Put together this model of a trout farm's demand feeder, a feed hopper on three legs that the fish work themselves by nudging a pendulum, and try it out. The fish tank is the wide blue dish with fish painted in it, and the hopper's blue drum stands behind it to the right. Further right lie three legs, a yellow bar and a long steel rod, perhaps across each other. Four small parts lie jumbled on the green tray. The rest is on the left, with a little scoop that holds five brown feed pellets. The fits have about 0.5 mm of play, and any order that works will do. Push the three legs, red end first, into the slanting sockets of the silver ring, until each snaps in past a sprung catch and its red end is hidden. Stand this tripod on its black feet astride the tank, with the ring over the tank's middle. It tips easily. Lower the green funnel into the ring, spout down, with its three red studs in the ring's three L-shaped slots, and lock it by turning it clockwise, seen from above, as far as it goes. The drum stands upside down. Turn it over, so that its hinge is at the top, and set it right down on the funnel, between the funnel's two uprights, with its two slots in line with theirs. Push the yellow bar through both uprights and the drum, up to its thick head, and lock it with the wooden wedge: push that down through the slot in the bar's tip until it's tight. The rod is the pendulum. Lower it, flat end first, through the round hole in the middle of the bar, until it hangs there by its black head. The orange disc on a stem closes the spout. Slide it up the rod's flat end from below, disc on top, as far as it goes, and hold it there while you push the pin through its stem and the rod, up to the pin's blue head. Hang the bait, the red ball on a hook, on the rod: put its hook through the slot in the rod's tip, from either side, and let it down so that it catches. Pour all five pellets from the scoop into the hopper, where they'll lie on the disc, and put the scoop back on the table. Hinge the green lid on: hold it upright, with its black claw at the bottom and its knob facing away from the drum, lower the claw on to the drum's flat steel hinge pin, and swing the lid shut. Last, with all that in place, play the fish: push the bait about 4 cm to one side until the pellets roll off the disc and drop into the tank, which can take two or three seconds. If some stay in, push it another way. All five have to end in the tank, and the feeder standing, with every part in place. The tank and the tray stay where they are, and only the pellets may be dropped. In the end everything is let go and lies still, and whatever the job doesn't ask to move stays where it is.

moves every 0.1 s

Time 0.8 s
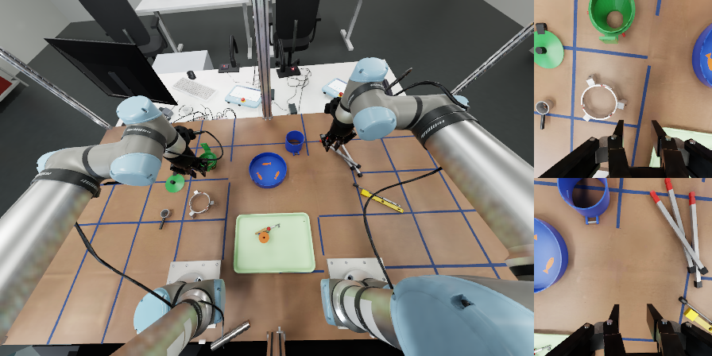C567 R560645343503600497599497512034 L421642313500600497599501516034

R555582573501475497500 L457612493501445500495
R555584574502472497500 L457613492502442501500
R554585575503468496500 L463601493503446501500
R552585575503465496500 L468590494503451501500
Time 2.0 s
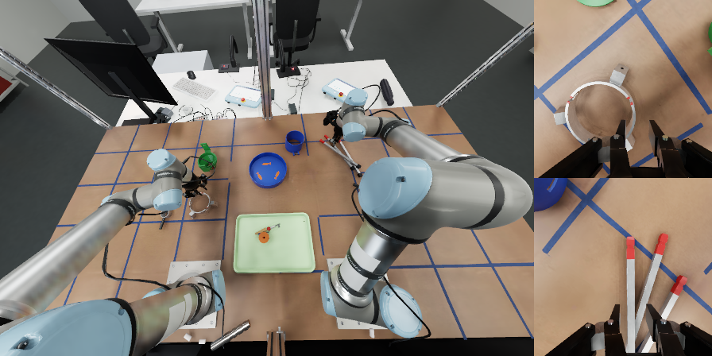C567 R587690384510599506573489567032 L404686310500600500558500581029

R502502503
R501501502
hold
hold
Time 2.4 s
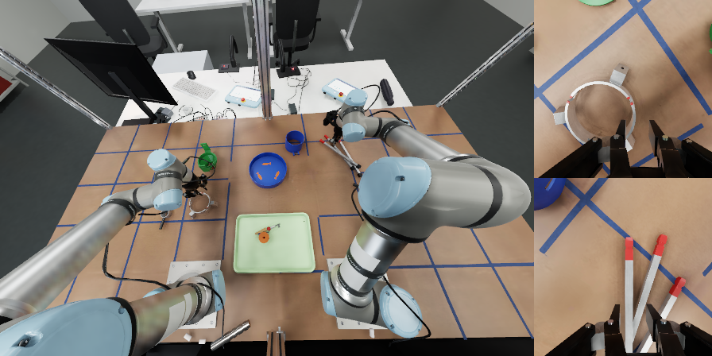C567 R588690384510599507572488568032 L404686310500600500558500582029

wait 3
R500503500 L500503500
R500507500 L500506500
R500516501 L499517499
R500525501500501499500 L500527498
R500531500 L500536497
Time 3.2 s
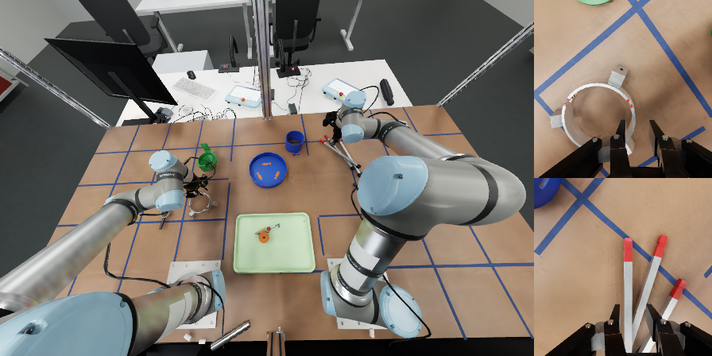C567 R588693385510599507572488568032 L404689310500600500558500582029

R500535500 L500541497
R500530500 L500539497
R500525499 L500535497
R499518499 L500526497
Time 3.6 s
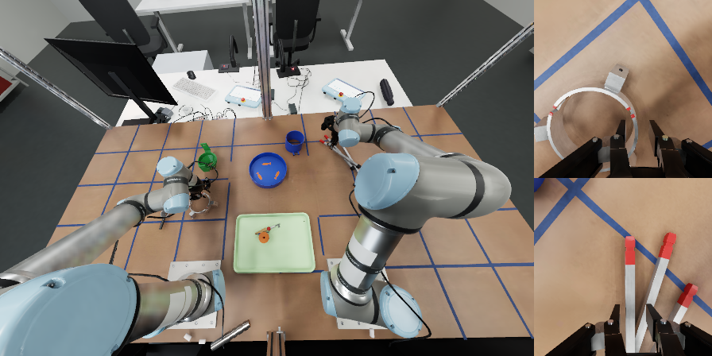C567 R588700385511599507573487567032 L404698310500600500558500582029

R499512498 L500519497
R499508498500500500468 L500512498
R499505498500500500468 L500508498
R499503498500500500468 L500505498
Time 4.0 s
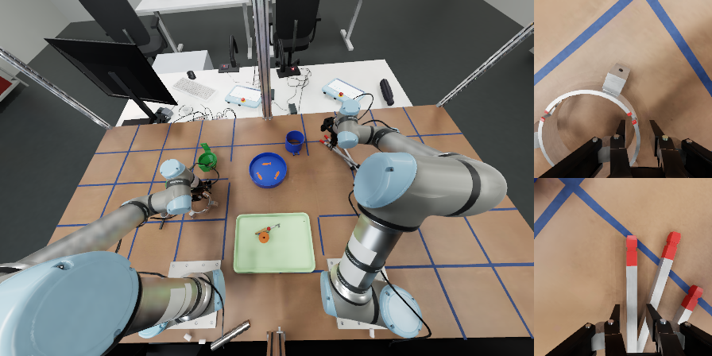C567 R588702385511599507573487567025 L404701310500600500558500582029

R499502499 L500503498
R499501499500500500483 L501502498
R499501499500500500488 L501501499
R500501499500500500489
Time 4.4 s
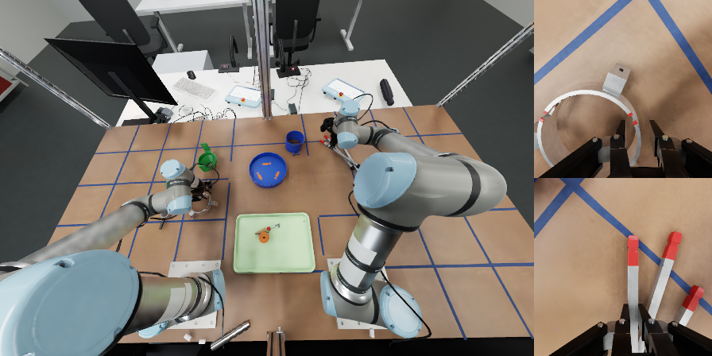C567 R588702385511599507573487567012 L404701310500600500558500582029

R500501499500500500489
hold
hold
hold
hold
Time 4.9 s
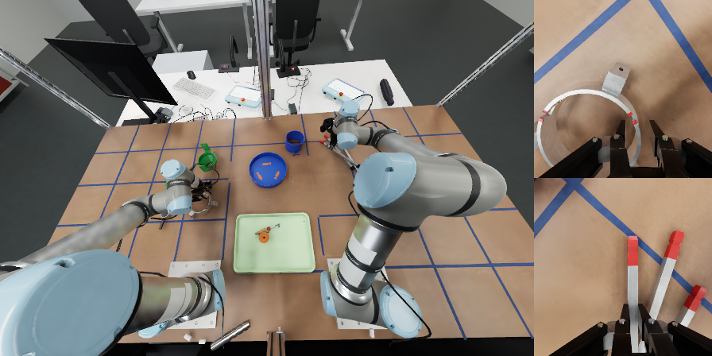C567 R588703385511599507573487567012 L404702310500600500558500582029

L500500500500500500470
L500500500500500500470
L499500500500500500470
hold
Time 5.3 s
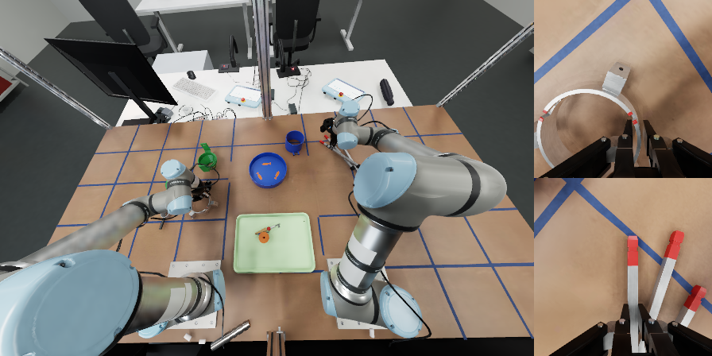C567 R588703385511599507573487567012 L404702310500600500558500582010

L499500500500500500485
L500500500500500500494
L500500500500500500494
L500500500500501500494
hold
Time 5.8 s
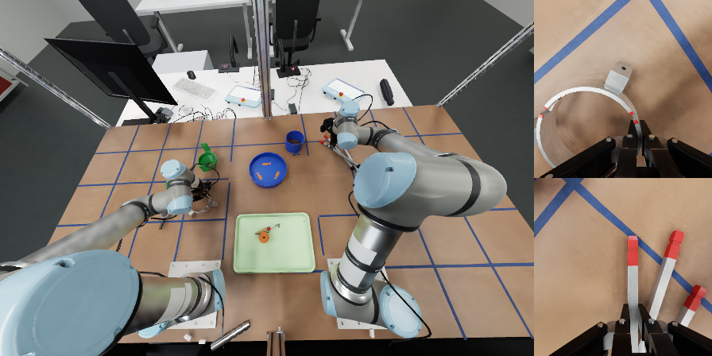C567 R588703385511599507573487567012 L404702310500600500558500582006

hold
hold
hold
hold
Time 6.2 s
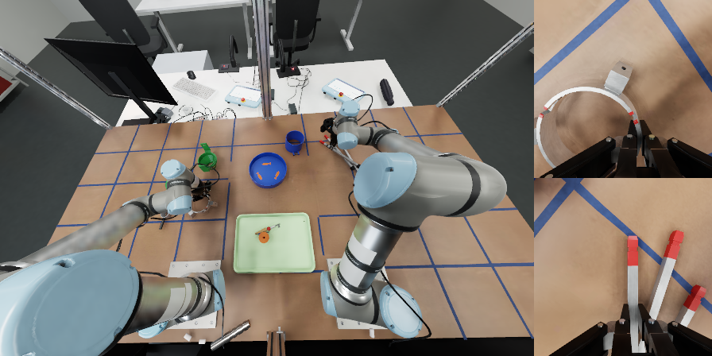C567 R588703385511599507573487567012 L404702310500600500559500581006

hold
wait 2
R500495500 L500496500
R500491500 L500492500
R497479498 L504477501500499498494
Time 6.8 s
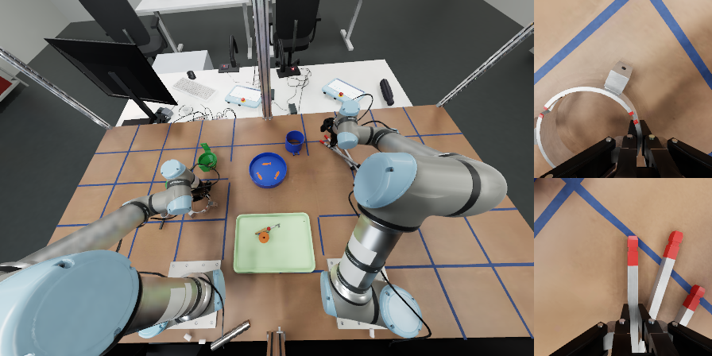C567 R588703385511599507573487567012 L404702309500600499559501581006

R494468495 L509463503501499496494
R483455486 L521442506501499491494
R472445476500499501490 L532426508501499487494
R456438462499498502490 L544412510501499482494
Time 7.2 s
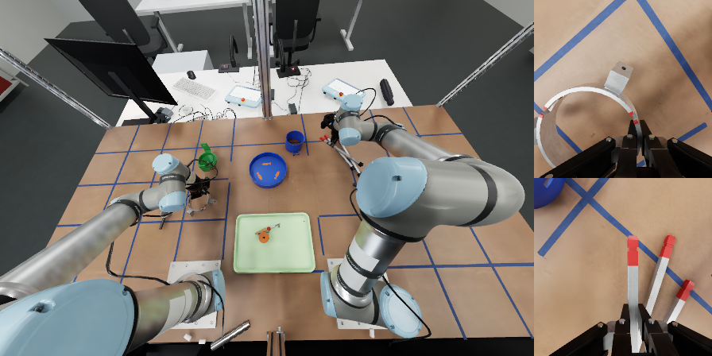C567 R585692383511599507573487568012 L408690310506600500558497581006

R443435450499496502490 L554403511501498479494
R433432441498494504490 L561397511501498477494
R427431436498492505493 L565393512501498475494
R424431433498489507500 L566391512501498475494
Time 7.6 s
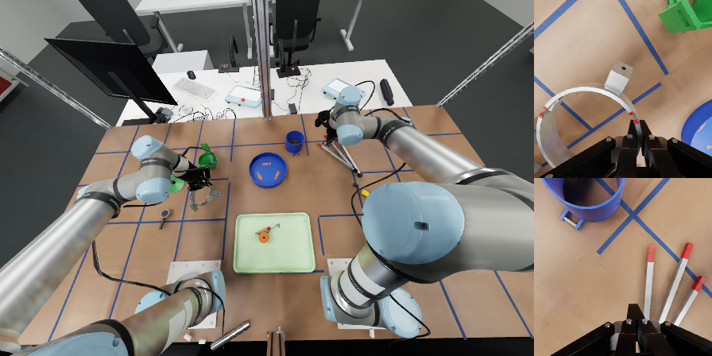C567 R570676370508599507570490571000 L422666313525597500555486582006

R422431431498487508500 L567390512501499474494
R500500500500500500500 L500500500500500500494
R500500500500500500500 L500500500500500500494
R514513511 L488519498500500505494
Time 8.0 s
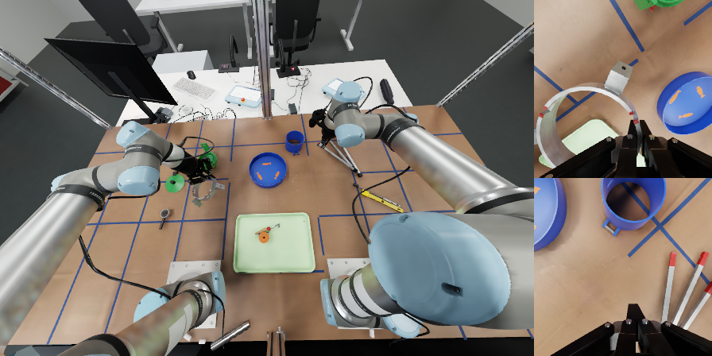C567 R561667362504600507566492575000 L430654315534594501553480582006

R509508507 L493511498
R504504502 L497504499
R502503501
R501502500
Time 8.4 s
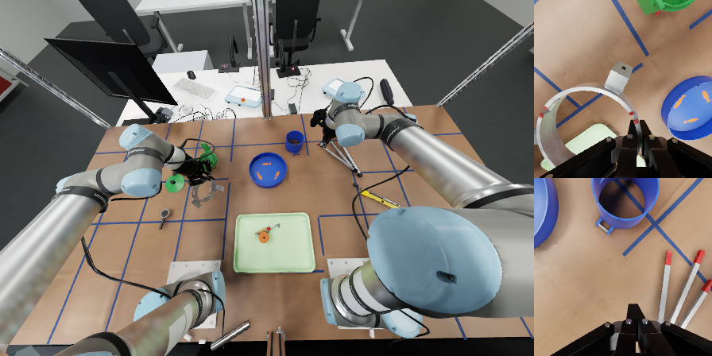C567 R563669364505600507567491574000 L428657315532595501553481582006

R501502500
hold
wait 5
R504505504500501499532 L505493501500500498494
R508510507500502499532 L509487501499500497494
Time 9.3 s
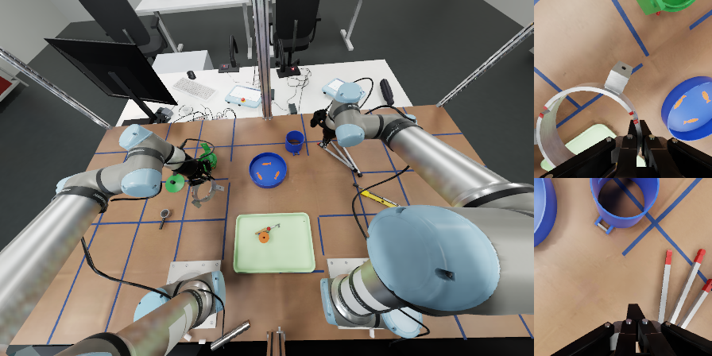C567 R563669364505600507567491573000 L428657315532595501553481583006

R521525517499504497532 L521468503498500492494
R533538526499506496532 L532451506498500488494
R544551534498508495517 L545430508498500483494
R552561540498510494500 L554415510498499479494
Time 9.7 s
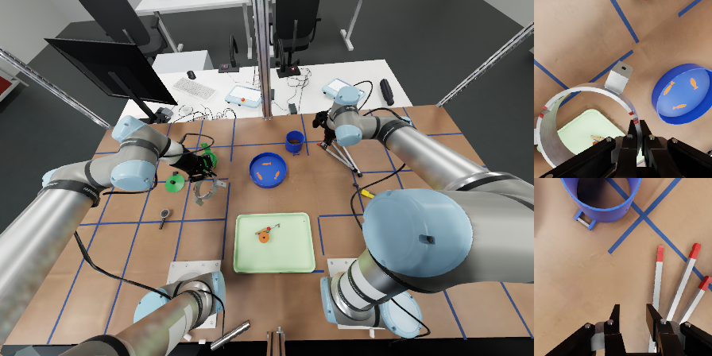C567 R570678370509599505570490570033 L435647316540591500551478583006

R549557537498509494500 L560403511499499477494
R543550533498508495500 L563396512500499475494
R530535523499505496500 L562397512501499475494
R519522515499503497500 L560399511502498476494
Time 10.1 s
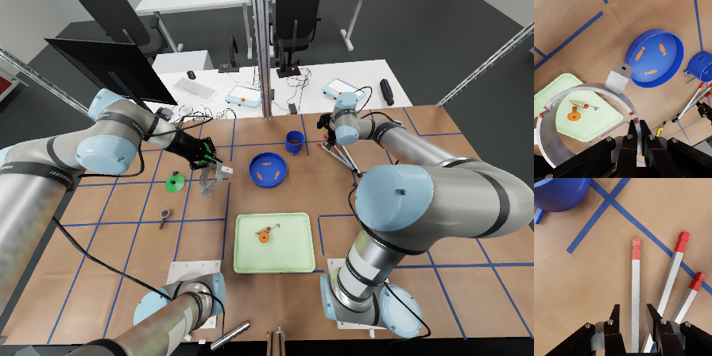C567 R580689377513599503574488566033 L447626318556583500546469583006

R510512508 L551415509502498479494
R505506504 L542431507502498483494
R502503502 L529453504501499489494
R501501501 L518470503501500493494
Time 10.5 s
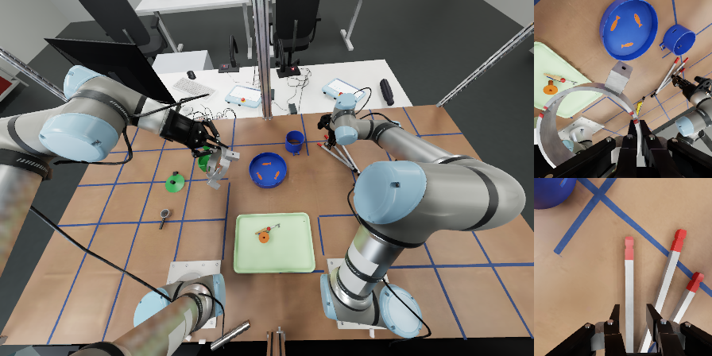C567 R582692379515599503575487565033 L459605321569572502538460583006

L510483501500500496494
L506492501
L503496501
L502498501
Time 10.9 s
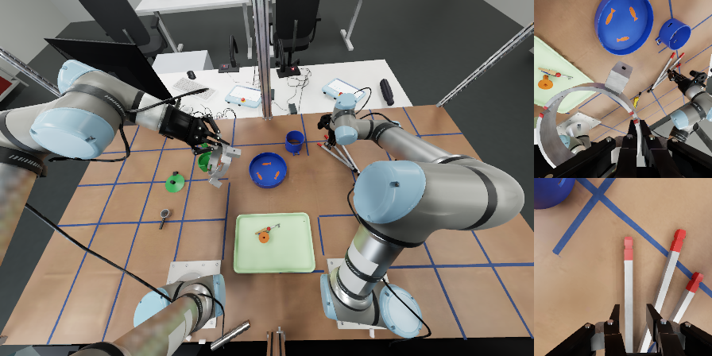C567 R582692379515599503575487565033 L461602321571571503537459583006

hold
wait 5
R500503500
R500507500500500501500
R501516500499500502500
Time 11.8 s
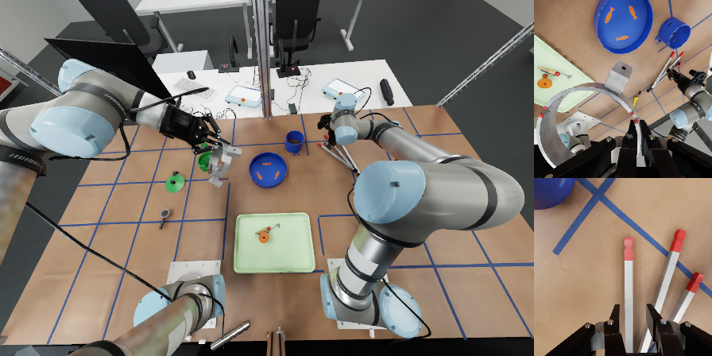C567 R582692379515599503575487565033 L461602321571570502537460584006

R501526500498500503500
R502533500497500503500
R502536500497500503500
R502532500498500503500
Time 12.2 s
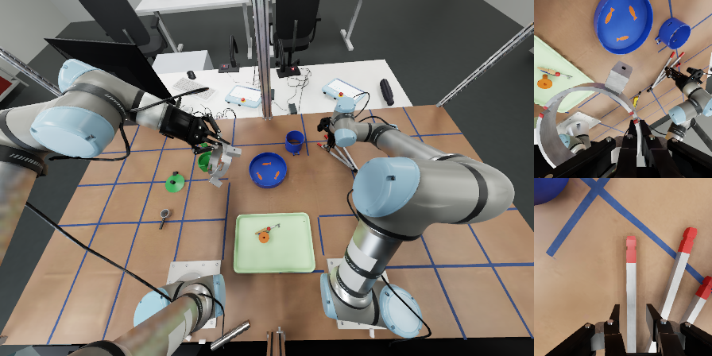C567 R583699379512599501575490565033 L461602321571570502537460583006

R501526500
R501518500
R500513499
R500509499499500500468
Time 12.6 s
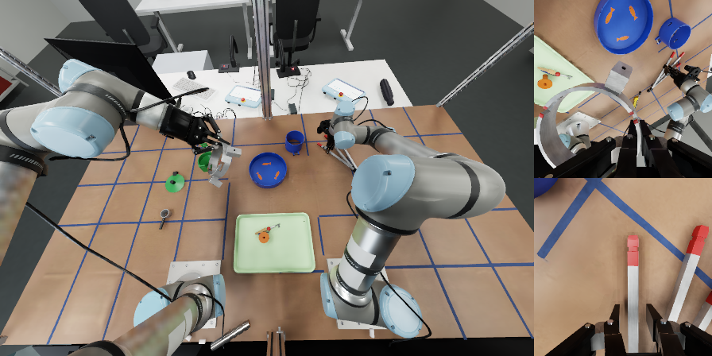C567 R583703380511599500576492565033 L461602321571570502537460583006

R500506499499500500468
R500505499499500500468
R500503500
R500502500500500500483
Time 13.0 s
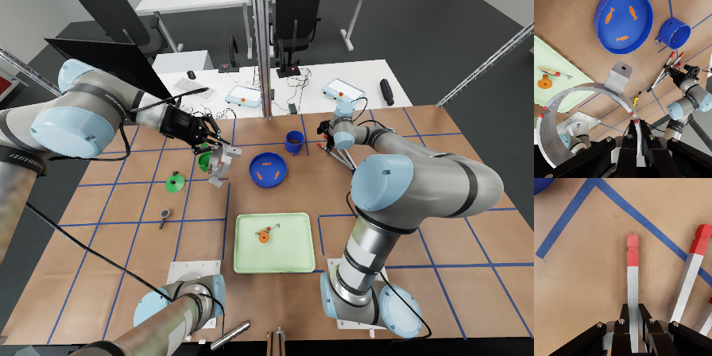C567 R583704379511599500576492565013 L461602321571570502537460583006

R500502500500500500487
R500502500500500500487
R500502500500500500488
hold
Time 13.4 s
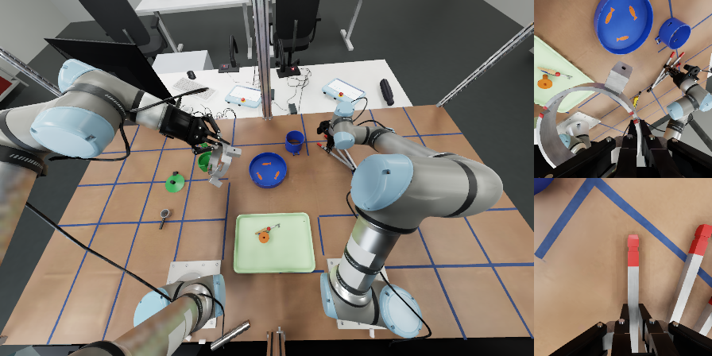C567 R583704380511599500576492565013 L461602321571570502537460583006

hold
hold
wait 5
R500497499
R500493499
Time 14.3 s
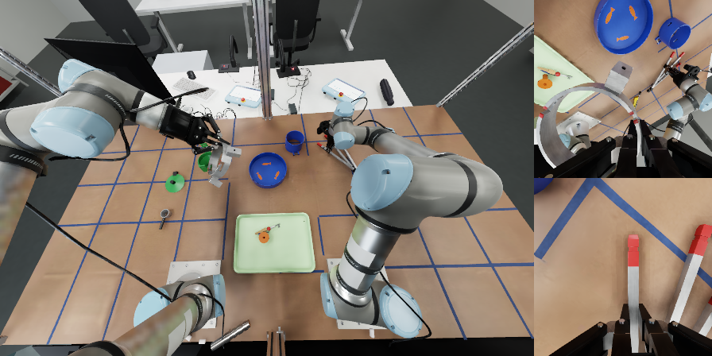C567 R583704380511599500576492565012 L461602321571570502537460583006

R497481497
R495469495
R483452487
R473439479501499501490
